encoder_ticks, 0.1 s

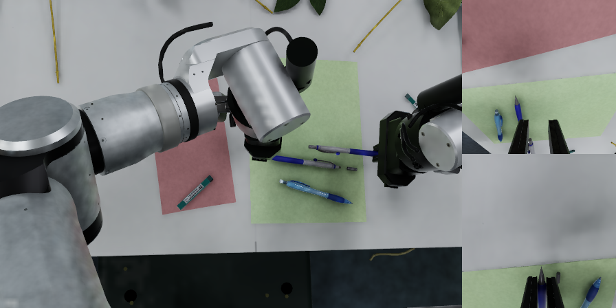R joints -17 -24 16 -101 -21 89 31, 263 -214 52, 0 0 -100, -100 9 0, 9. L joints -59 28 -64 -82 54 63 -58, 299 -11 72, -3 -27 -96, 99 -13 0, 21. Camera 142 201 860, 14 -19 -97, -1 -98 19
1852,1779,2233,904,1807,3065,2403,9,1379,2365,1315,1110,2662,2763,1393,21

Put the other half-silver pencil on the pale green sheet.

1834,1798,2245,923,1820,3066,2415,6,1379,2365,1315,1110,2662,2763,1393,22
